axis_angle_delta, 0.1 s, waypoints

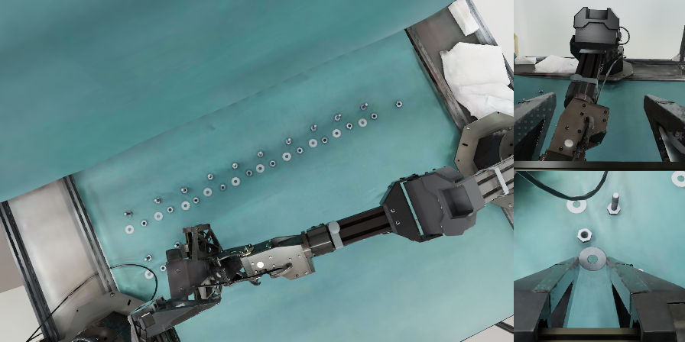R 95 276 48, 21 74 -64, 96 -26 1, 19. L 8 183 307, 3 -100 3, -100 -3 0, 62. Camera 136 75 760, 10 -5 -99, -42 -91 0

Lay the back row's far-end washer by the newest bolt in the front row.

right position: 0.0 -0.3 -3.4; rotation: -0.94 0.25 -0.21 1.3; gripper: 0.0
left position: 0.0 0.0 0.1; rotation: -0.82 -0.58 0.04 0.1
